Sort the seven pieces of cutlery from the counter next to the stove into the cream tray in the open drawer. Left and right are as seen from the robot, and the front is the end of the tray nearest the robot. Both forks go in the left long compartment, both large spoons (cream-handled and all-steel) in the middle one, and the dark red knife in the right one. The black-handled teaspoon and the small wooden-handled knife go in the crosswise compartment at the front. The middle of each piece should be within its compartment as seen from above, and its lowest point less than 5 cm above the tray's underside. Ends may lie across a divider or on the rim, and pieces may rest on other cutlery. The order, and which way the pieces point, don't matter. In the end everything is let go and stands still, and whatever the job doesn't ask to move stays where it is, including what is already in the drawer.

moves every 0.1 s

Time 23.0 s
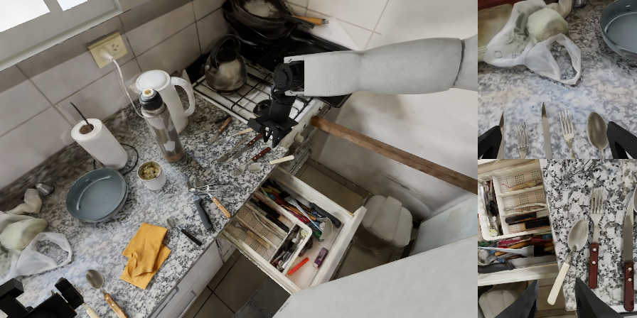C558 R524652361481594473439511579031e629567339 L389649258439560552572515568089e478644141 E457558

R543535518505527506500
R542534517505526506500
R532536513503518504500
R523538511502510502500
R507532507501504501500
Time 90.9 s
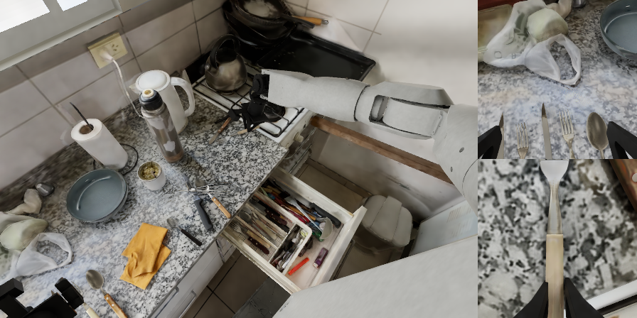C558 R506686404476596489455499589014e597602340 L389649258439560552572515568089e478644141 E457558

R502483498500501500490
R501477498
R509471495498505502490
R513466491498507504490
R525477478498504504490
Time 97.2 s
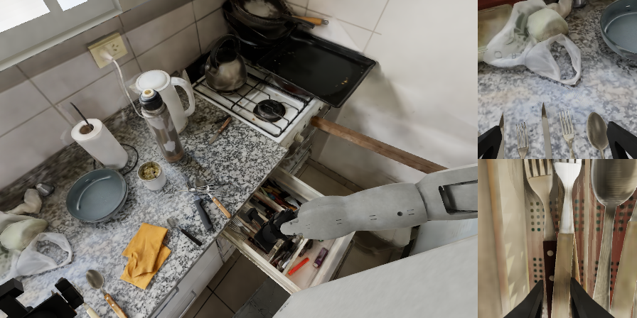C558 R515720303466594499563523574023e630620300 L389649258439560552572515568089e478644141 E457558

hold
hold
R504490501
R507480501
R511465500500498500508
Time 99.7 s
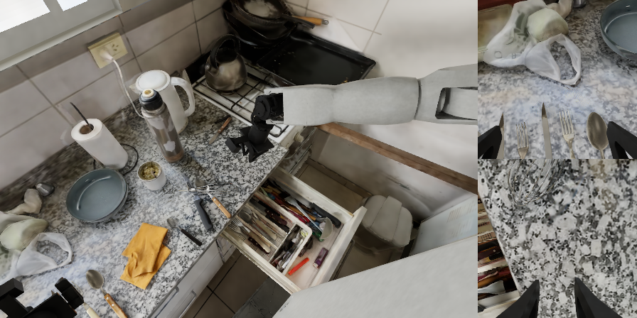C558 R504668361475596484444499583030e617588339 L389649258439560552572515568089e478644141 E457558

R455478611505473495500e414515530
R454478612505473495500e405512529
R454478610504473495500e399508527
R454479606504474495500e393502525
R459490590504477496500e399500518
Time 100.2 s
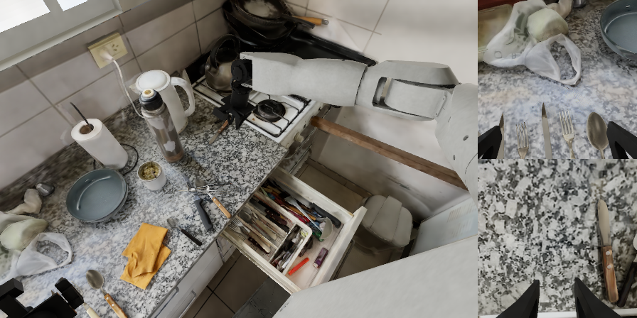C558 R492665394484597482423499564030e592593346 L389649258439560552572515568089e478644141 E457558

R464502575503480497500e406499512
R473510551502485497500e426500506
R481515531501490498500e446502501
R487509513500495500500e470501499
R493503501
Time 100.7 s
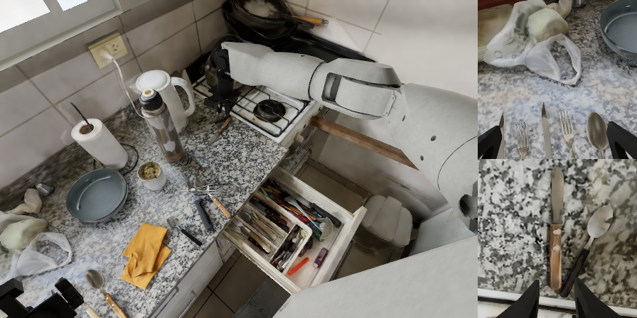C558 R483670410489598482413500550030e568595349 L389649258439560552572515568089e478644141 E457558

R500498501
R503497503
R503497503
R501497502
R500497501
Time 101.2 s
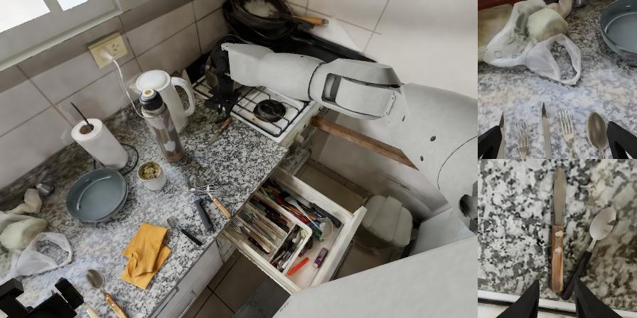C558 R484670410490598482413500550030e568595348 L389649258439560552572515568089e478644141 E457558

R500497501
R500498500
hold
hold
R500498500
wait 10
R500498500
hold
hold
R498507499
R497517497
R496526495
R495533491
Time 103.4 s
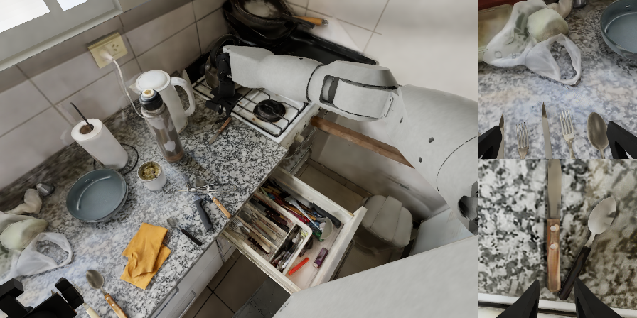C558 R483675412488598483414498551030e566596348 L389649258439560552572515568089e478644141 E457558

R494534488
R495530489
R497522493
R499516496
R500510497
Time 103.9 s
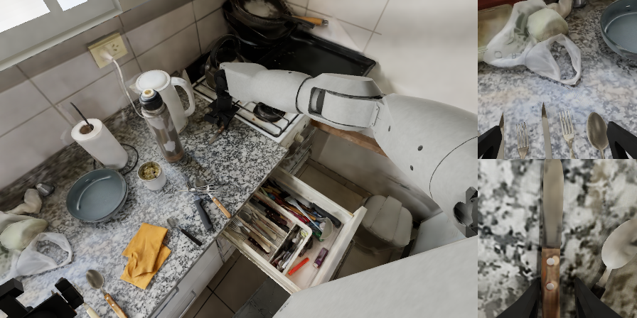C558 R481686408488598482414499551030e561601345 L389649258439560552572515568089e478644141 E457558

R500506498
R502505499500500499469
R502505499500500499469
R500504500501500500482
R499504500501500500486
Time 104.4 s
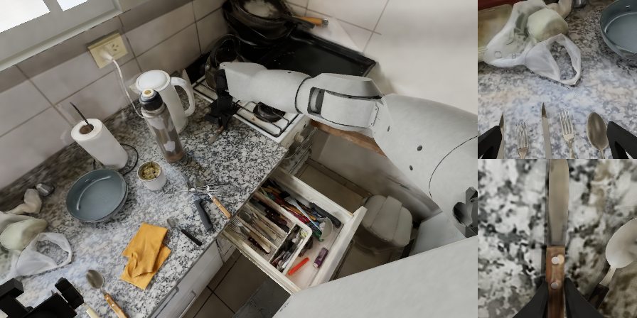C558 R482686408489598481413500550014e560601345 L389649258439560552572515568089e478644141 E457558

R500504499501500500486
R500504499501500500486
R500504499
R500504499
R500505499
R500505499
R500504499
R500505499
R500505499
R500504499
R500497499
R500491499
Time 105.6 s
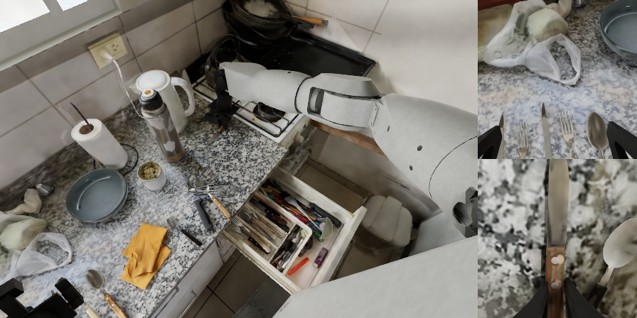C558 R481686408489598482413499550014e561600345 L389649258439560552572515568089e478644141 E457558

R502485498
R503480498
R511475496
R515471492501502500490
R525478479
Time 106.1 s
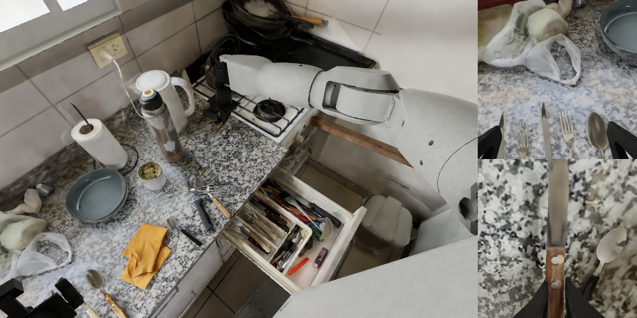C558 R482675404488598483414498550014e571598347 L389649258439560552572515568089e478644141 E457558

R525492482500502499490
R533501473499502498490
R540504464500504498490
R527501464
R535503466499502499490
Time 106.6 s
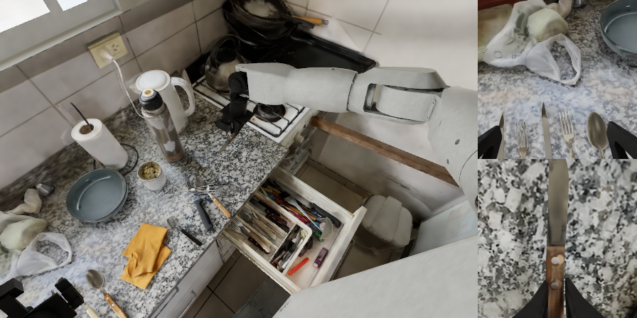C558 R495675389488598483416499554014e593595345 L389649258439560552572515568089e478644141 E457558

R527501480
R532496469500502499490
R540499462501504499490
R529500464e538492488
R540503465499502498490e540488487
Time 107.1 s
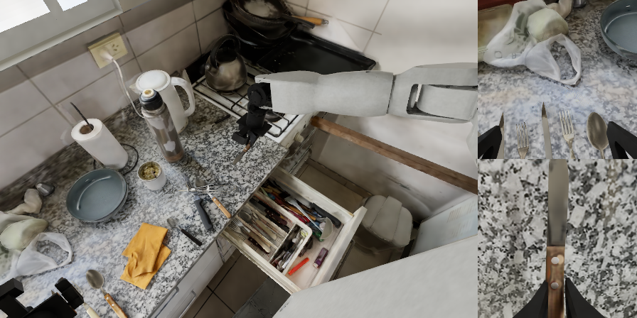C558 R509673376487598485418498558014e612589341 L389649258439560552572515568089e478644141 E457558

R545504459499504498490
R545503439498502499490
R552507443499503497490
R546514444500503498490
R539517440
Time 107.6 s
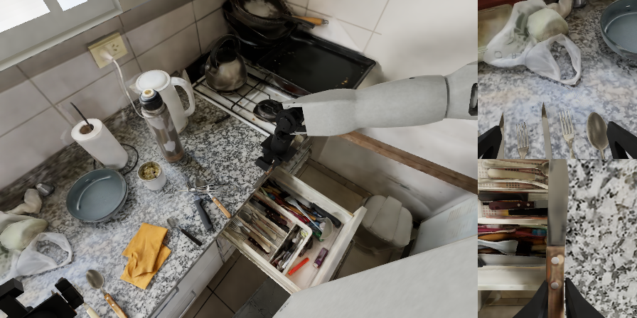C558 R528676351486598486422497562014e631579335 L389649258439560552572515568089e478644141 E457558

R531523437
R524528435
R520530436
R519530437
R518530438
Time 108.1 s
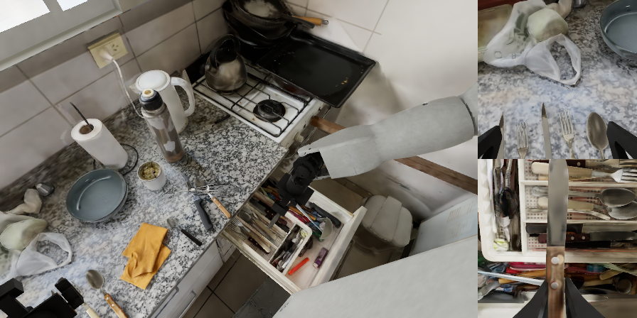C558 R538690323487598486422498562014e637578329 L389649258439560552572515568089e478644141 E457558

R517530439
R513532450
R510533461e501525485
R505534476e498527486
R505537484
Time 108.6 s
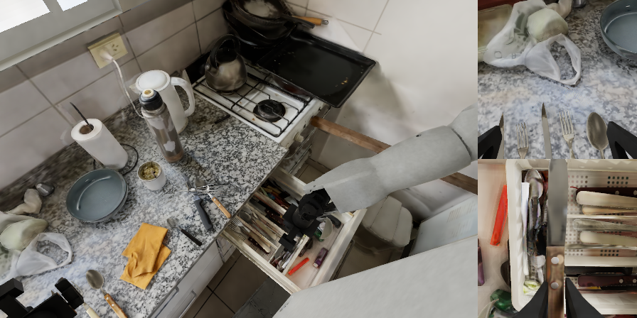C558 R543705305487598486422498562014e637588324 L389649258439560552572515568089e478644141 E457558

R505539488
R502536490
R499526496
R499519497
R499508497
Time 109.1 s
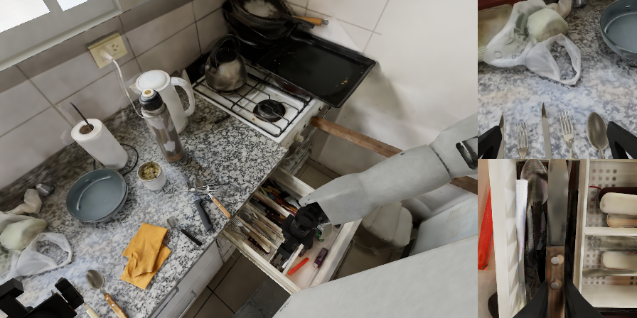C558 R543719302487598485422499562014e634597321 L389649258439560552572515568089e478644141 E457558

R500503497
R501500498
R501500498
R501499498
R501499498
hold
R500499499499500500514
R500499499499501500511
R500499500500500500509
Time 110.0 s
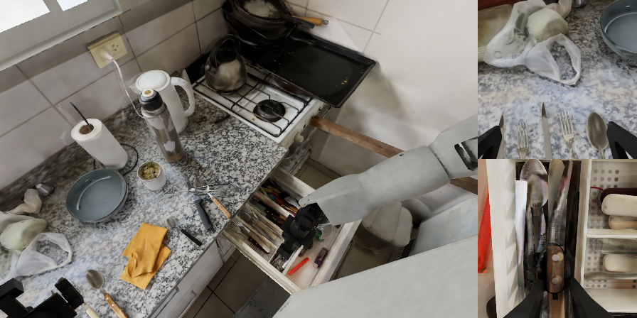C558 R543720302487598484422500562023e634598321 L389649258439560552572515568089e478644141 E457558

hold
hold
R500498501
R499489501
R498479502
R497464503
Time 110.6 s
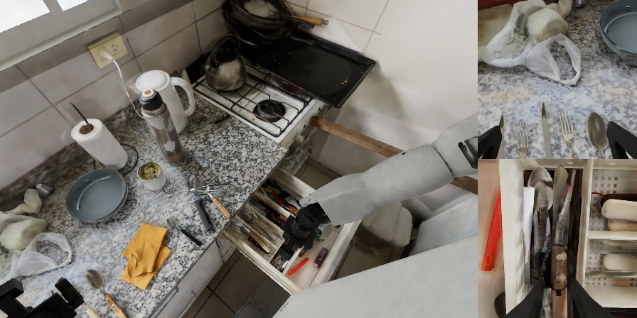C558 R543716300487598483421500562024e635595321 L389649258439560552572515568089e478644141 E457558

R497454507
R492446517501500500505
R489442524501500500505
R484439530
R483437532
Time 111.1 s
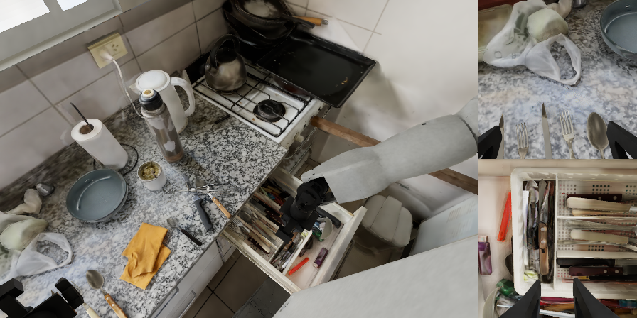C558 R539690308488598483421501562028e638582327 L389649258439560552572515568089e478644141 E457558

R481439537
R479442540502501501500
R474453549502503501500
R471463555501503501500
R468478561501504501500
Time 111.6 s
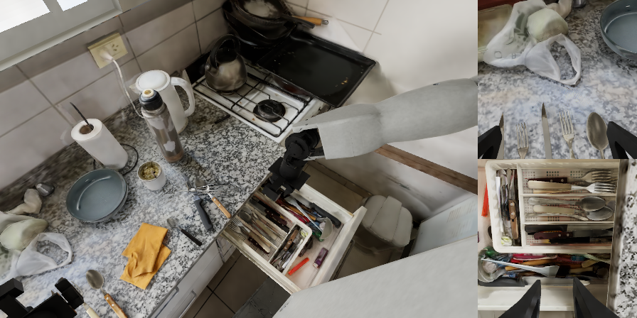C558 R529668331488598484424501565028e635575332 L389649258439560552572515568089e478644141 E457558

R464488562501505501500
R463493561500505502500
R462493560500505502500e468533507
R463492561500505501500e465532508
R462494560500505502500
